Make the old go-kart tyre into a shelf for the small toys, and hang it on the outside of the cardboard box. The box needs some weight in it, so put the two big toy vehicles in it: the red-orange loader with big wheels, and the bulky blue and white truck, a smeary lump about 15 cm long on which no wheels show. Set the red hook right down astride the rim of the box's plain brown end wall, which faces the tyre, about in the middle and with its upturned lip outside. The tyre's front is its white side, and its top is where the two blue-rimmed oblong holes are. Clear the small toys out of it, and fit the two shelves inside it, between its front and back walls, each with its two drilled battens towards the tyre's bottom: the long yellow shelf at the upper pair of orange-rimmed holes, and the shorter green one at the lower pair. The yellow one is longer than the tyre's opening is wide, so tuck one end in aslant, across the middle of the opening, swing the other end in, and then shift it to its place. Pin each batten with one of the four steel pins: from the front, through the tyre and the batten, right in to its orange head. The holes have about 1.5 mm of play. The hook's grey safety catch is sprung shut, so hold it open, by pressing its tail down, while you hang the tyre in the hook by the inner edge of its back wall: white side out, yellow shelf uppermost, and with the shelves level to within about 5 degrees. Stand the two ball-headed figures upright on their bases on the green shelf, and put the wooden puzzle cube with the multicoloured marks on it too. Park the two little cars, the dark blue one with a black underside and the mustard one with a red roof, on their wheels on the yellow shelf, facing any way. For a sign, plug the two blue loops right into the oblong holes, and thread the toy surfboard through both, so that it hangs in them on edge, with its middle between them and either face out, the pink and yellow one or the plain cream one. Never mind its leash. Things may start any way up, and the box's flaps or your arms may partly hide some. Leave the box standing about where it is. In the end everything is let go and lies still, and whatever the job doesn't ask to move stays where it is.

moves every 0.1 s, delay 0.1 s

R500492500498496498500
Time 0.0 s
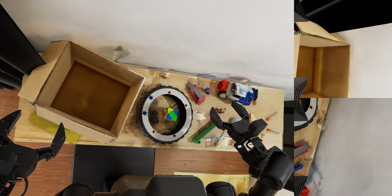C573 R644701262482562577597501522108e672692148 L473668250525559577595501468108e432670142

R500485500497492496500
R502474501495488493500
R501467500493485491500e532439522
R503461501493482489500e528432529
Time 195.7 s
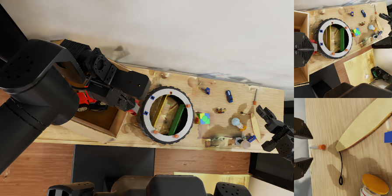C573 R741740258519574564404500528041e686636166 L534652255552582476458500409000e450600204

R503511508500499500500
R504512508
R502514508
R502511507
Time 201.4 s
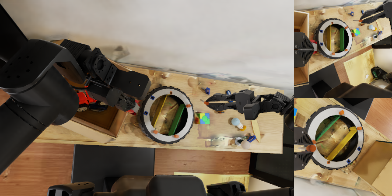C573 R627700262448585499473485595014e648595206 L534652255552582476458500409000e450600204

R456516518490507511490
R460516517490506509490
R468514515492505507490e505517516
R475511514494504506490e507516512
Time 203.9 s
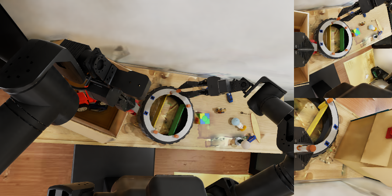C573 R602714274430571493489500599015e648609223 L534652255552582476458500409000e450600204

R500505500
R499505500
R499505500
R500504500
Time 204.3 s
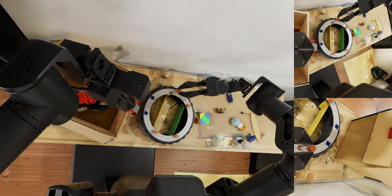C573 R602716274430571493489500599015e648611224 L534652255552582476458500409000e450600204

R500504500
R500505500
R500505500
R500504500
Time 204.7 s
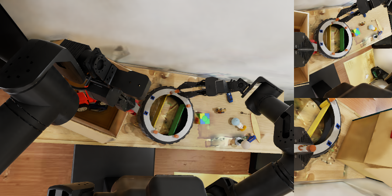C573 R602717274430571493489500599015e648612225 L534652255552582476458500409000e450600204

R500504500e505505500
R500505500e505505500
R499505501
R499505500
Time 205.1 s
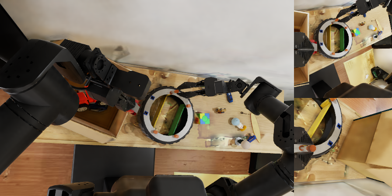C573 R602719274430571493489500599015e649613225 L534652255552582476458500409000e450600204

R500505500
R500505500
R500505500
R500505500
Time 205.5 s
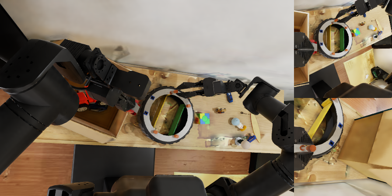C573 R602721274430571493489500599015e649615226 L534652255552582476458500409000e450600204

R500505500
R500504500
R500504500
R499505500
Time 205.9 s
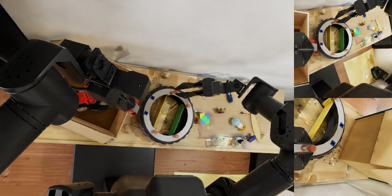C573 R602723274430571493489500599015e650616227 L534652255552582476458500409000e450600204

R500506500
R500505500
R500504500
R499505500
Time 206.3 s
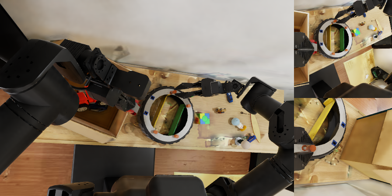C573 R602725274430571493489500599015e650618228 L534652255552582476458500409000e450600204

R500505500
R500505500
R500505500
R499505500
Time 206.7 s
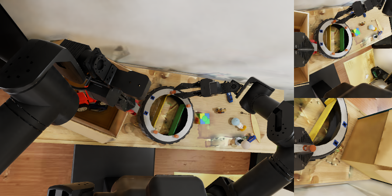C573 R602727274430571493489500599015e650619228 L534652255552582476458500409000e450600204

R499505500
R500504500
R500504500e505505500
R500505500
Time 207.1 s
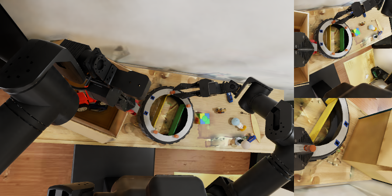C573 R602729274430571493489500599015e650621229 L534652255552582476458500409000e450600204

R499505501
R500505500
R500503500
hold
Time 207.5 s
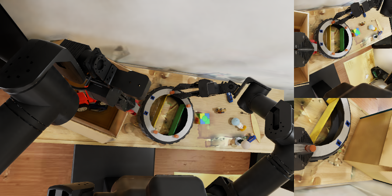C573 R602731274430571493489500599015e651622229 L534652255552582476458500409000e450600204

hold
hold
R500499500500500501514
R500499500500500501512
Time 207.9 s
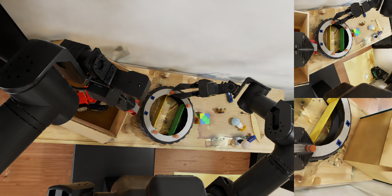C573 R602731274430571493489499599016e651622229 L534652255552582476458500409000e450600204

R500500500500500500509
hold
hold
hold
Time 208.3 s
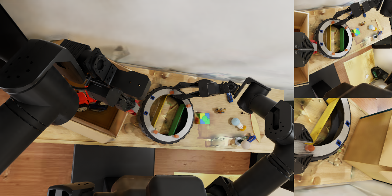C573 R602731274429570493489499599026e651622229 L534652255552582476458500409000e450600204

hold
R505494501
R510488501
R519478503
R524471503
R528467505
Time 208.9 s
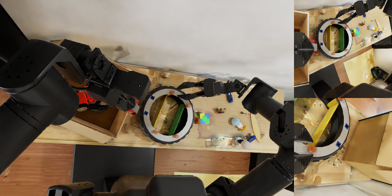C573 R606727274430570492489500599026e653620227 L534652255552582476458500409000e450600204

R529466505
R518479505e512494485
R507493504e508499492
hold
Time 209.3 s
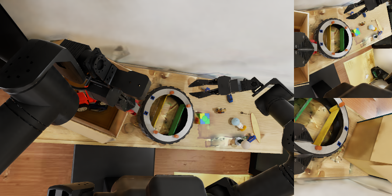C573 R616715276430571493489500599026e657615220 L534652255552582476458500409000e450600204

hold
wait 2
R498500497501498498505
R495501495502495497505
R491501493504492495500
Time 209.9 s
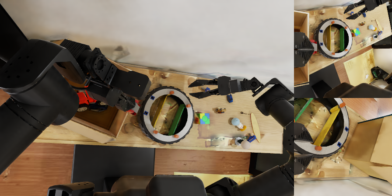C573 R616715275431572492487499599028e657615220 L534652255552582476458500409000e450600204

R489502491505490493500
R485502488506486491500
R483503486507484489500
R479503484509482488500
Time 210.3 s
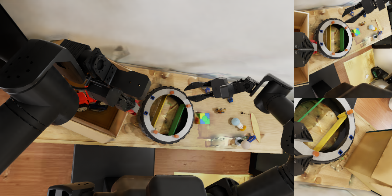C573 R611717271442580487470493595030e650609221 L534652255552582476458500409000e450600204

R478503483509481488500
R478503483509480487500e476478493
R479503483509480487500e480478489
R475501484509480488500
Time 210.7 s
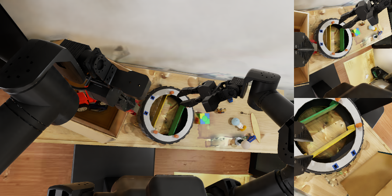C573 R604719264462591485444490582030e639600220 L534652255552582476458500409000e450600204

R476502483509480488500
R477503481510479487500e479481486
R477503480510479486500e483483484
R475501482508482489500
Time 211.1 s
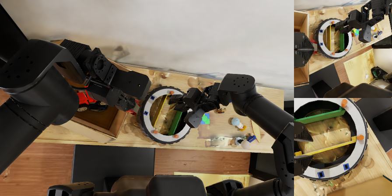C573 R597721259482598490423492564030e629593217 L534652255552582476458500409000e450600204

R480502484507484490500
R488502489505488493500e497496495
R491501491503492495500e513501498
R492501494502496499500
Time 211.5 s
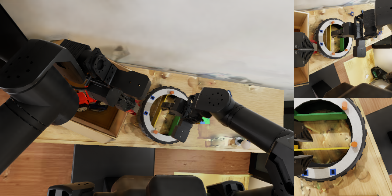C573 R589721253499600499410499544030e622588212 L534652255552582476458500409000e450600204

R495501495500497499500
R499501498e511504502
Re512504502
R498501498
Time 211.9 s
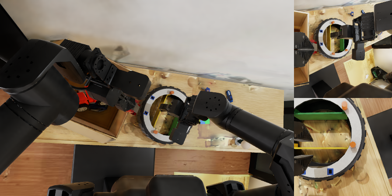C573 R588721252501600500409501541030e625589213 L534652255552582476458500409000e450600204

R499501498
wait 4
R500513499
R501525499
R502532497e516523523
